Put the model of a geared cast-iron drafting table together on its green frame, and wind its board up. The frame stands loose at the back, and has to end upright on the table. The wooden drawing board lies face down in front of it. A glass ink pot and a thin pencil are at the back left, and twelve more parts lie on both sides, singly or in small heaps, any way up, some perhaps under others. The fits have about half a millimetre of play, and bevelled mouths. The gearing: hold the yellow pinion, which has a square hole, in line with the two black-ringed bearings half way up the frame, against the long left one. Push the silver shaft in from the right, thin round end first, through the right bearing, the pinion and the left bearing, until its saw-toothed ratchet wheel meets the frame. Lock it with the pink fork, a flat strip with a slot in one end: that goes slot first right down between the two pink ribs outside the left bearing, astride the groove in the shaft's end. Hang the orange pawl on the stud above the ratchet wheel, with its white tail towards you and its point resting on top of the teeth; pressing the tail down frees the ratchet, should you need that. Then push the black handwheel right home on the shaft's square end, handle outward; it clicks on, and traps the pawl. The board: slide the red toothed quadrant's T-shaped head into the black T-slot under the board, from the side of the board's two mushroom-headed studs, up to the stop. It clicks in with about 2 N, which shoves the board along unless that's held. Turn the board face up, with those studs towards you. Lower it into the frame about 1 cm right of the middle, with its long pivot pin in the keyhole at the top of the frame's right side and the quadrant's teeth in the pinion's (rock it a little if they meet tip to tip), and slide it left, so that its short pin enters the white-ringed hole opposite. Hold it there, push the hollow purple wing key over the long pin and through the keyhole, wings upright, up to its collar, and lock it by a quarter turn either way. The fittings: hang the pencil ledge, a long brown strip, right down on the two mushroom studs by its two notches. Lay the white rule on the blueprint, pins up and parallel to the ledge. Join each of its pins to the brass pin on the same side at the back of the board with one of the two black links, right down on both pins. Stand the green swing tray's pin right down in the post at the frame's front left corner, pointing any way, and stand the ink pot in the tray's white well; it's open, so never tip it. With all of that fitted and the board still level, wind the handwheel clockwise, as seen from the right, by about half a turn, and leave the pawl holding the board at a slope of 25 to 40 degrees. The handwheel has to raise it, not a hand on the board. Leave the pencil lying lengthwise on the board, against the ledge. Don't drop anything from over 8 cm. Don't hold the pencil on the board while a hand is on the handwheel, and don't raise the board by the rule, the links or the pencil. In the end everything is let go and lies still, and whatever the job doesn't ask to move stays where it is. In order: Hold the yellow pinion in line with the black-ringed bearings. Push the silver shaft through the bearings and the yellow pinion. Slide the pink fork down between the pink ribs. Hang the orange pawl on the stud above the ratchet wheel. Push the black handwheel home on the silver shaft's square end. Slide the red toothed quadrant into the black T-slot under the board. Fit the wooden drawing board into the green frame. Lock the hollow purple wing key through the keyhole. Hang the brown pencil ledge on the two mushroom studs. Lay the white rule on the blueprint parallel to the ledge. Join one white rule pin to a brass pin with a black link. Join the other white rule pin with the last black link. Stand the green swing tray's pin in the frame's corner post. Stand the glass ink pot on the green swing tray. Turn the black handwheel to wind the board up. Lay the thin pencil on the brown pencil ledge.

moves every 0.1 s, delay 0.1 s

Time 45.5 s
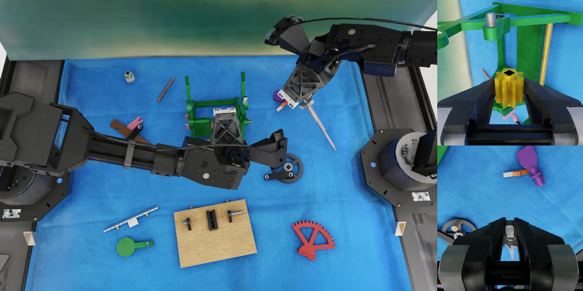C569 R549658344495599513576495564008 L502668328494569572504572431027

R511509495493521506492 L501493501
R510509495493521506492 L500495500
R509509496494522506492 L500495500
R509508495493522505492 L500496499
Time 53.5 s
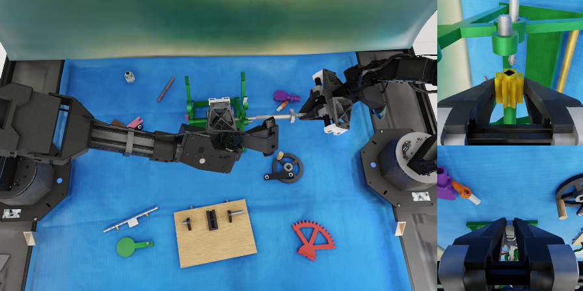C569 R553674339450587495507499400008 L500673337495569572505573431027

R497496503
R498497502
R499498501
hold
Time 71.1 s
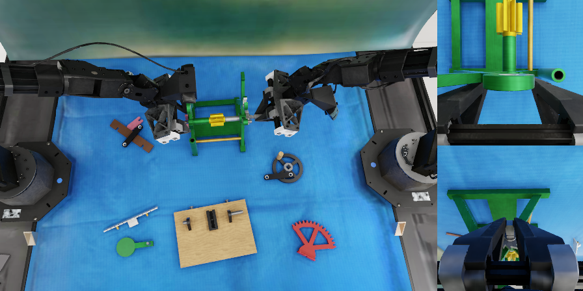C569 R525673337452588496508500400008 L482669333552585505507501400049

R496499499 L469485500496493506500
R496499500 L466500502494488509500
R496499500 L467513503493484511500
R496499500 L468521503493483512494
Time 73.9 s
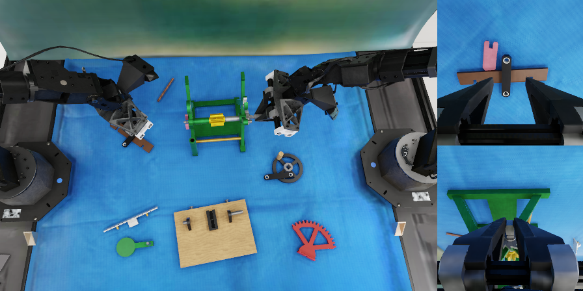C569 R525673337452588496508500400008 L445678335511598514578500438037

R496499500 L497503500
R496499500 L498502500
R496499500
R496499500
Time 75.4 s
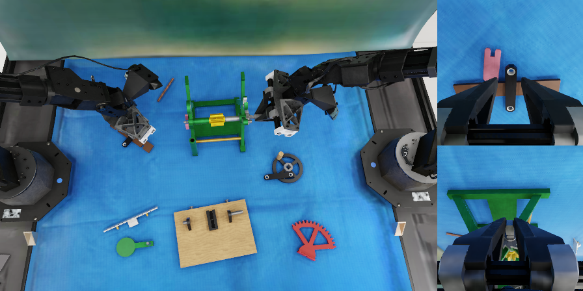C569 R525673337452588496508500400008 L445688336509598515577503437027

R496499499 L502508500
R496499500 L502508500
R496499500 L501506500
R496499500 L501503500
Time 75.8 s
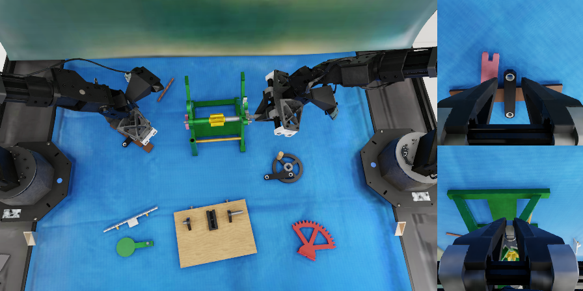C569 R525673337452588496508500400008 L446690337509598515577503436027

R496499500
R496499500
R496499500
R496499499
R496499500
R496499500
R496499500
R496499500
R496499500
R496499500
R496499499
R496499500
R496499499
R496499499 L500500499500500500479
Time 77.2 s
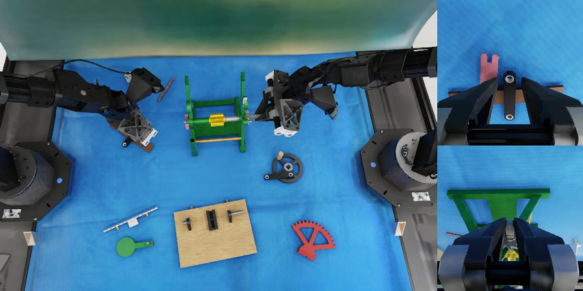C569 R525673337452588496508500400008 L446691337509598515577503436027

R496499500 L500499499500500500479
R496499500 L501499500500500500491
R496499499 L501499500500500500494
R496499500 L501499500501500500494
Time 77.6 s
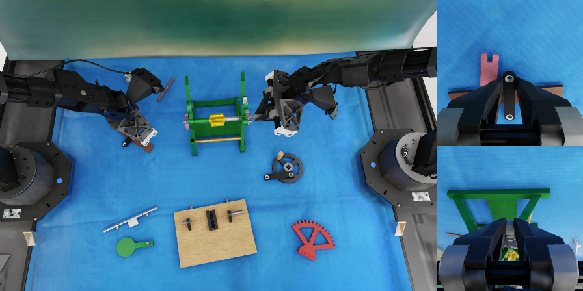C569 R525673337452588496508500400008 L445691337509598515577503436013

R496499500 L501499500501500500494
R496499499 L501489500
R496499500 L501479500
R496499500 L502472500
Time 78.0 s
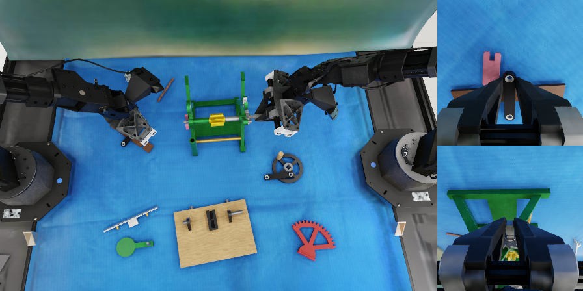C569 R525673337452588496508500400008 L444688337507598516577504436013

R496499500 L504470501
R496499500 L504480501
R496499499 L505489502
R496499500 L504495501
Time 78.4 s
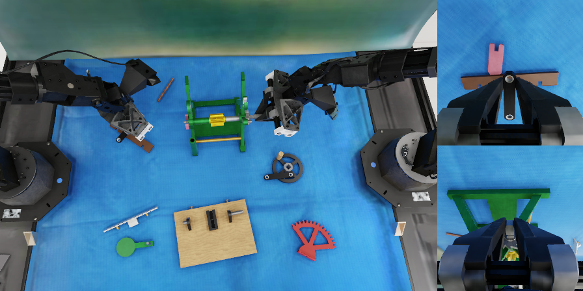C569 R525673337452588496508500400008 L444682336507598516577504436013

R496499499 L505496502
R496499499 L504497502
R496499500 L504497502
R496499500 L503497501
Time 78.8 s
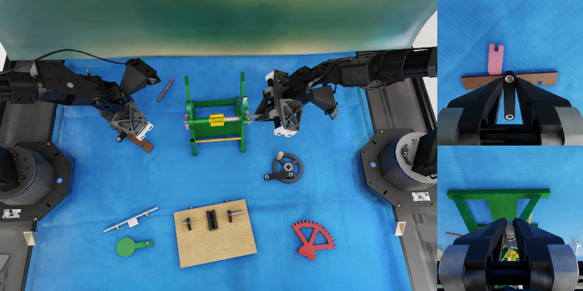C569 R525673337452588496508500400008 L445681337508598516577504436013

R496499500 L502498500
R496499500 L502499501
R496499500
R496499500
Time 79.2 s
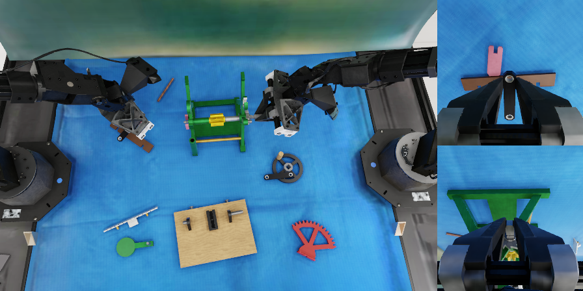C569 R525673337452588496508500400008 L445681337509598516577504436013

R496499500
R496499500
R496499500 L498503489498504501490
R496499500 L497505479496508503490
R496499500 L493508466495512505490
R496499500 L488510459494514506490
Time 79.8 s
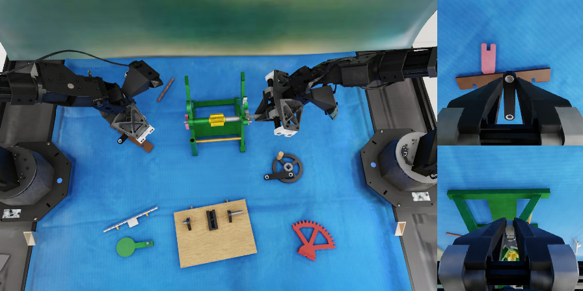C569 R525673337452588496508500400008 L446681332508599512572503430013

R496499500 L488509464495512505490
R496499500 L485510465495511506490
R496499500 L484510468495511506490
R496499499 L484509469495511506490
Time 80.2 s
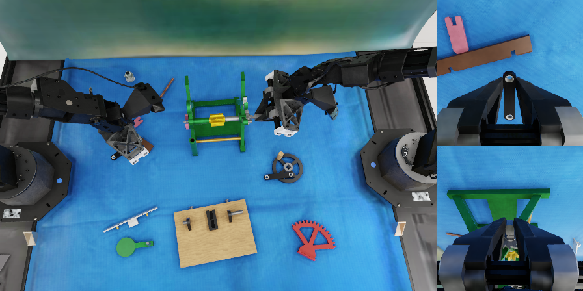C569 R525673337452588496508500400008 L443684320505600506560502420013

R496499500 L486507478496508505490
R496499500 L489511486498504504490
R496499500 L491514491499502503490
R496499499 L491517493499501503490
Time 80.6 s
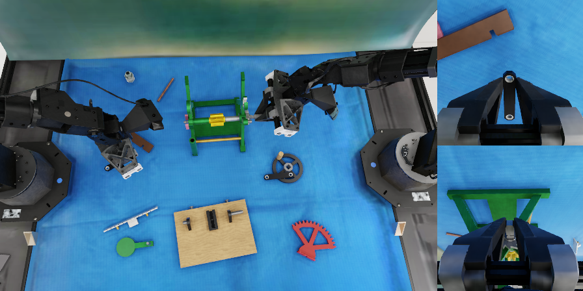C569 R525673337452588496508500400008 L442686314502600503553501415013

R496499500 L491516495499501503490
R496499500 L492515495499501503490
R496499500 L492512496
R496499500 L492511497
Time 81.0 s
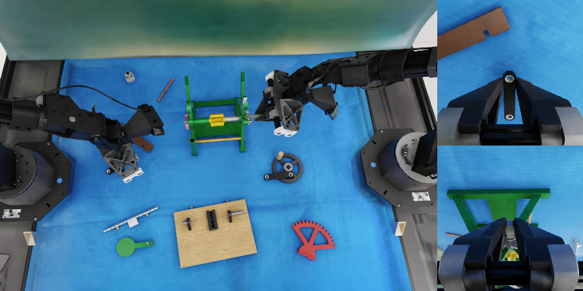C569 R525673337452588496508500400008 L441689313502600502553501415013

R496499500 L493511498
R496499500 L493513497
R496499500 L492511497
R496499500 L492508497
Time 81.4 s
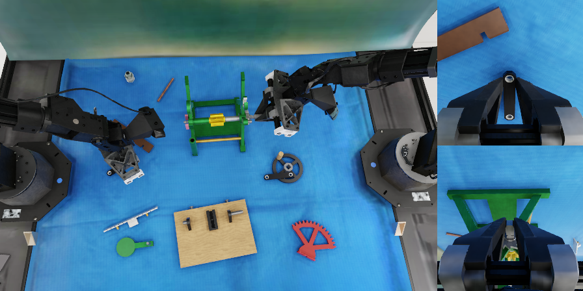C569 R525673337452588496508500400008 L442692313502600502552501415013

R496499500 L492506498
R496499500 L493506498
R496499500 L493505498
R496499500 L494504498
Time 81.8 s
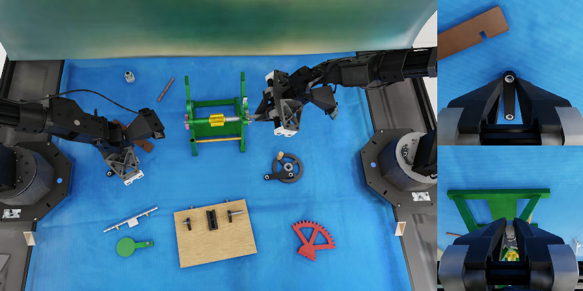C569 R525673337452588496508500400008 L441693313501600502552501415013

R496499500 L497502499
R496499500 L498501499
R496499500
R496499500
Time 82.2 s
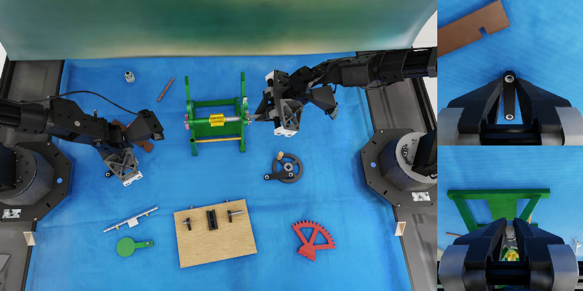C569 R525673337452588496508500400008 L440693312500600502552501415013

R496499500
R496499500
R496499500
R496499499
R496499499 L499500500500500500520
R496499500 L499500500500500500520
R496499500 L500500500500500500516
R496499500
R496499499
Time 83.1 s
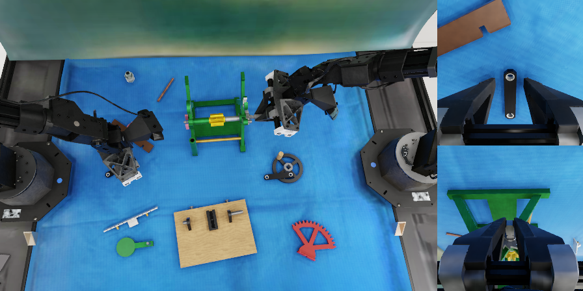C569 R525673337452588496508500400008 L439693312500600502552502415032

R496499500
R496499500
R496499500
R496499500
R496499500
R496499499
R496499499
R496499500
R496499500
R496499500
R496499500
R496499500
R496499500
R496499500
R496499500
R496499500 L500490500
R496499500 L500479500
R496499500 L502469502500505499500
R496499500 L505464504500510498500
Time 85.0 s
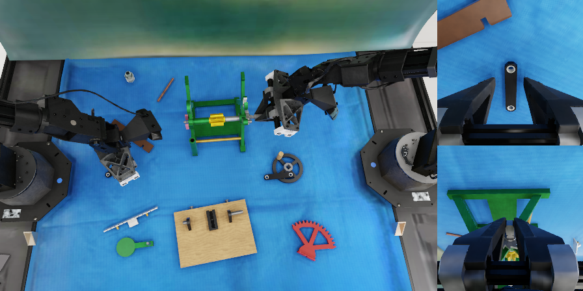C569 R525673337452588496508500400008 L438689312498600501550502414032

R496499500 L506474507500516498500
R496499500 L507484509500519498500
R496499499 L506492511500520498500
R496499500 L506494511500520498500
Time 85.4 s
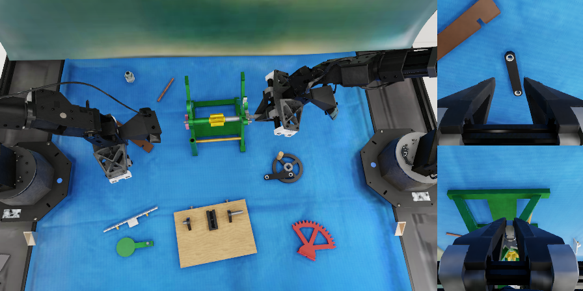C569 R525673337452588496508500400008 L439683313498600501528501404032

R496499500 L506494511500520498500
R496499499 L507495512500520498500
R496499500 L506496512500520499500
R496499500 L506496512500519499500
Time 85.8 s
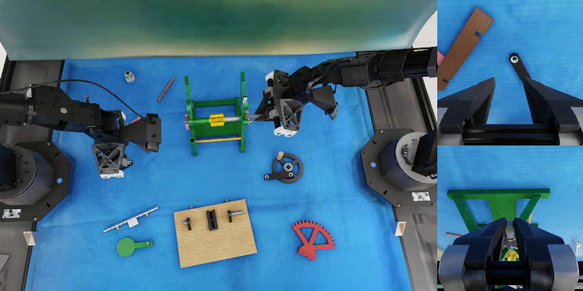C569 R525673337452588496508500400008 L440683316499600501500501400032

R496499500 L505496512500520499500
R496499500 L505496512500520499500
R496499500 L505496512500520499500
R496499500 L505497512500520499500
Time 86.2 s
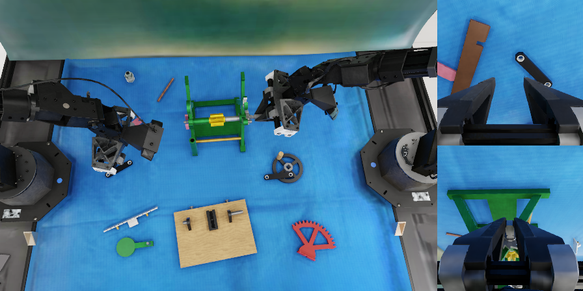C569 R525673337452588496508500400008 L440683318498600500473500404032

R496499500 L504497512500520498500
R496499500 L505496512500520498500
R496499500 L504497513500519499500
R496499500 L505497513500519499500
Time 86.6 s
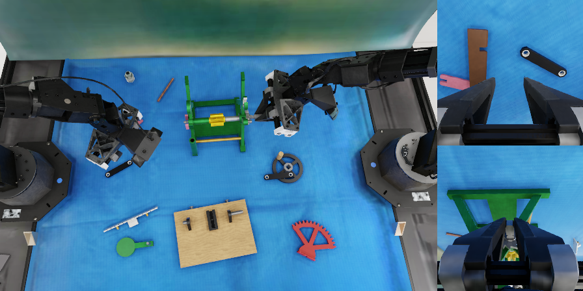C569 R525673337452588496508500400008 L441683321499600500447500415032

R496499500 L504497512500520499500
R496499500 L504496512500520498500
R496499500 L504496513500520499500
R496499500 L504496513500520499500
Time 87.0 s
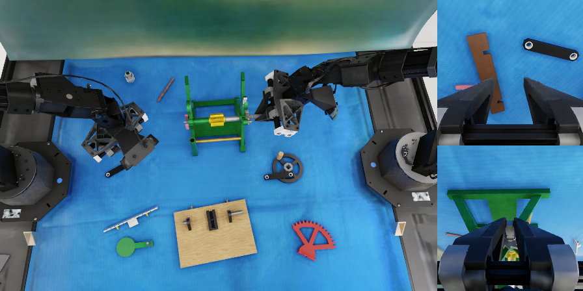C569 R525673337452588496508500400008 L441683323499600500426499433032

R496499500 L504496513500520498500
R496499500 L503496513500520498500
R496499500 L503496513500520499500
R496499500 L503497512500519499500
